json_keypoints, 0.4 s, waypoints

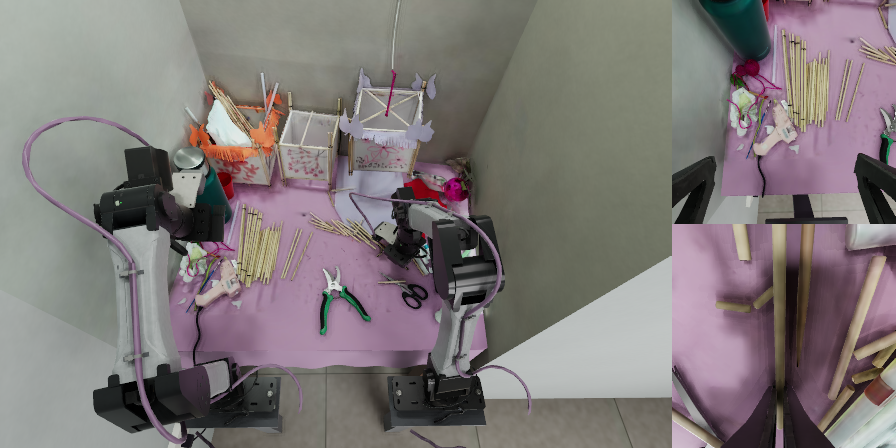R 340 -184 14, 0 0 -100, 71 -70 0, 4. L 272 274 307, 45 0 -89, -2 -100 -1, 90. Camera -117 10 932, 53 -2 -85, -1 -100 1
{"right": {"points": [339.5, -183.9, 134.1, 331.1, -176.0, 14.1, 348.2, -192.8, 14.2]}, "left": {"points": [218.0, 273.6, 413.9, 271.5, 219.0, 306.5, 273.3, 328.6, 307.5]}}

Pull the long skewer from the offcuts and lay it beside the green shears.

{"right": {"points": [338.6, -182.8, 157.9, 331.6, -176.2, 37.9, 345.8, -190.3, 37.9]}}
